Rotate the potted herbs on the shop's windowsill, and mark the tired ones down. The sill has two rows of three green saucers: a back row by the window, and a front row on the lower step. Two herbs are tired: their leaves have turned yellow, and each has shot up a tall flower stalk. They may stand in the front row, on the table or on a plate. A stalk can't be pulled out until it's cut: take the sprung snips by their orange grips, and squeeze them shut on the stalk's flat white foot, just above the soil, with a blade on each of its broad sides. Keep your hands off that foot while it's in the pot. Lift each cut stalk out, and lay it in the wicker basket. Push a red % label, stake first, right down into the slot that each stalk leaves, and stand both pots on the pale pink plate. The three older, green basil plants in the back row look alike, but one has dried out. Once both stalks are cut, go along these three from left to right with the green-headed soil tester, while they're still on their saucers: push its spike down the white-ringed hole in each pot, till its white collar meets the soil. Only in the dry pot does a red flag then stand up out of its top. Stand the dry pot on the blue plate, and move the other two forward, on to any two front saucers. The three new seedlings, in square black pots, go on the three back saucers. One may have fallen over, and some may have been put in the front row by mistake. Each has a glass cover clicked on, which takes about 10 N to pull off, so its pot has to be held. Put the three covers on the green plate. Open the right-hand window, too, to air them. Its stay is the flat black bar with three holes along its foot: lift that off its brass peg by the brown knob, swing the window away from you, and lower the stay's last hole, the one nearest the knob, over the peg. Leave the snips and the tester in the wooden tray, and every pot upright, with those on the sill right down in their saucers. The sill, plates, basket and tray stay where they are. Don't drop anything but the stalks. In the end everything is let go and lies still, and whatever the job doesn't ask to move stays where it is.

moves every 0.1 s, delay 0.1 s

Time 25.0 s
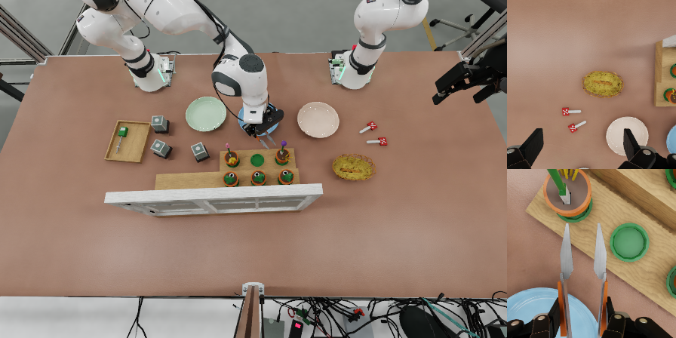C570 R501709365506600493422500437049e403587418 L611609328502600500400502498088e621564444

R510507502500494500500
R510505502500494500500
R509503502500495500500
R508501503500495500500
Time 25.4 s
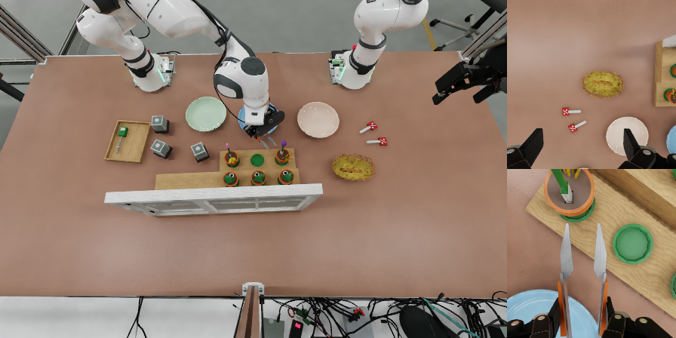C570 R501711365506600493423500436049e404588418 L611609328502600500400502498088e621564444

R506501504500495500500
R506500504500495500500
R505501504500497500500
R503501502
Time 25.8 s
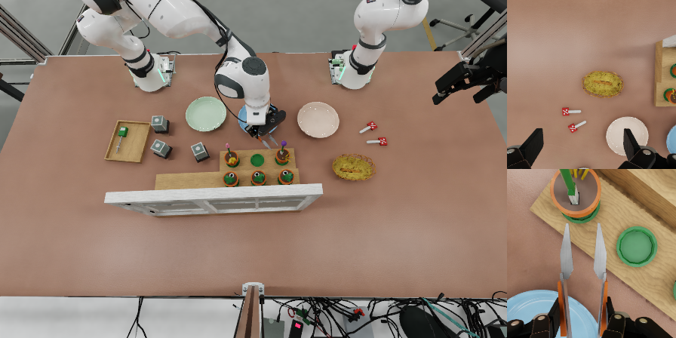C570 R503711365506600493425500434049e405588418 L611609328502600500400502498088e621564444

hold
hold
hold
hold
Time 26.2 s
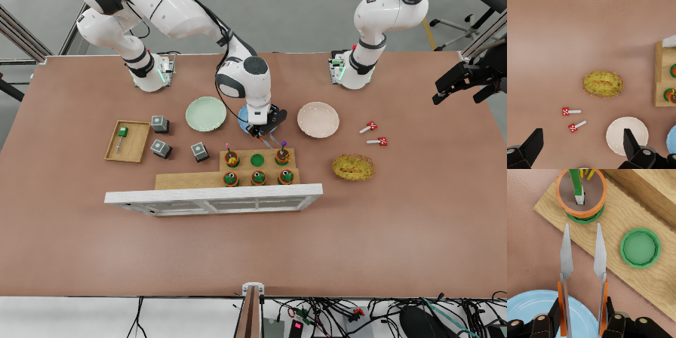C570 R503712365506600493426500433049e406589418 L611609328502600500400502498088e621564444

hold
R501499502
R501499502
R501499502
hold
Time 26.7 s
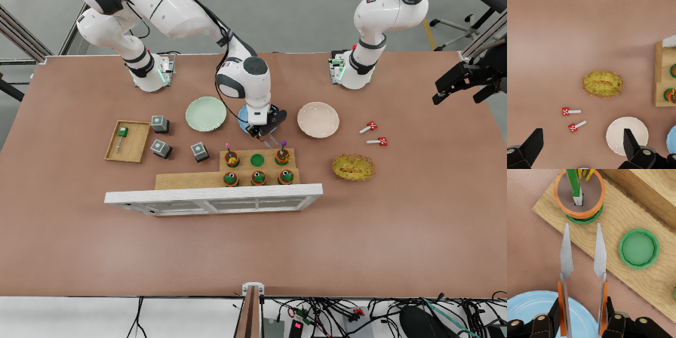C570 R503712365506600493426500433049e406589418 L611609328502600500400502498088e621564444

hold
hold
hold
hold
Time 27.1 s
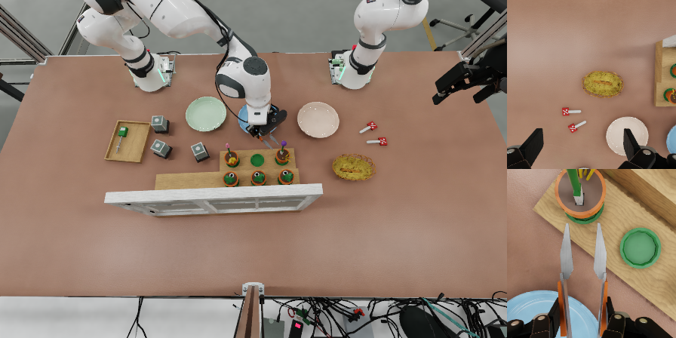C570 R503712365506600493425500433049e406589418 L611609328502600500400502498088e621564444

R504501496
R509502492
R511504490
R513505490
R510506493
R507505495
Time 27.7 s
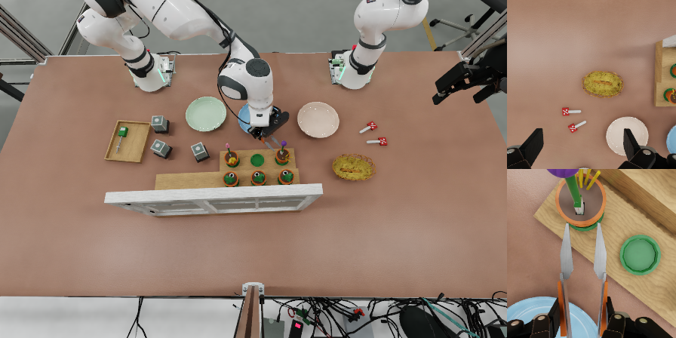C570 R505712363506600493425500433049e407590417 L611609328502600500400502498088e621564444

R504504497
R502502498
R502501499
hold
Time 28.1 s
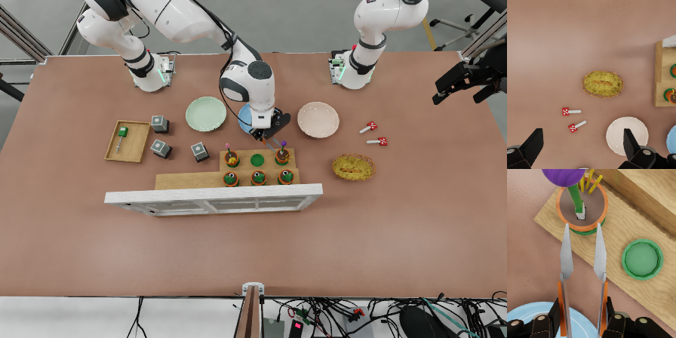C570 R507712362506600493425500433049e408592416 L611609328502600500400502498088e621564444

R503501498
R503501496
R504501495
R505501494
R505501494
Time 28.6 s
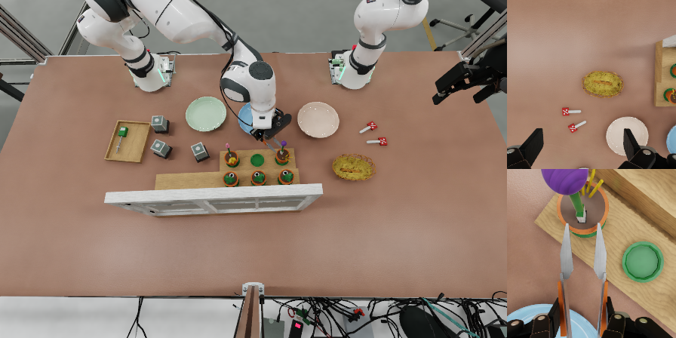C570 R507712362506600493425500433049e409593416 L611609328502600500400502498088e621564444

R505501494
R506501494
R506501493
R507501492
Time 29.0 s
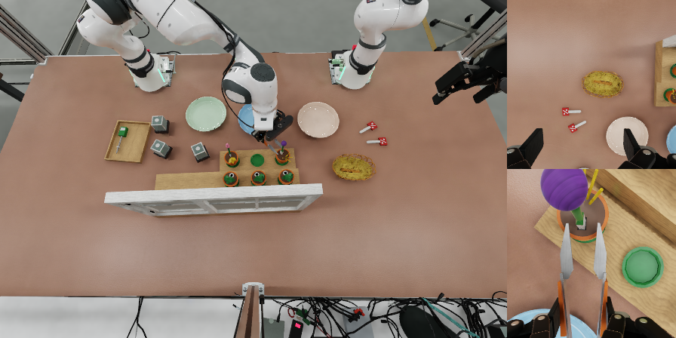C570 R509712360506600493425500433049e409594415 L611609328502600500400502498088e621564444

R508501492
R507501493
R505501495
R504501496
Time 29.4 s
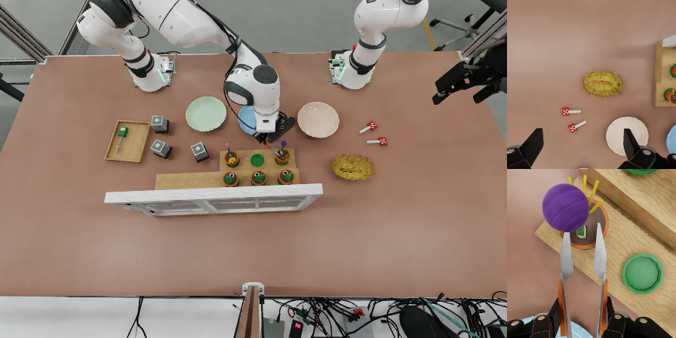C570 R511712358506600493425500433049e410596414 L611609328502600500400502498088e621564444

R502501497
R501501498
hold
hold
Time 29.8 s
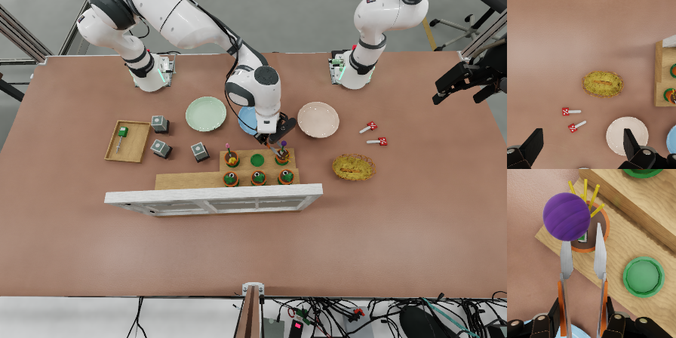C570 R511713358506600494425500433049e411597414 L611609328502600500400502498088e621564444

R500500499499500500460
R500500499499500500460
R500500499499500500460
R500500499500500500463
